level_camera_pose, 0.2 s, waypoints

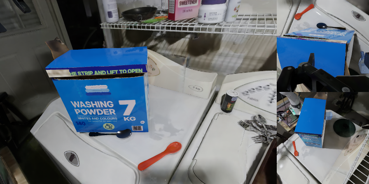R -287 38 370, 40 92 -3, -92 40 6, 83. Camera 446, -5 57 82, 100 8 0
R428510343540592497408540506083

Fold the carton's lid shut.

done
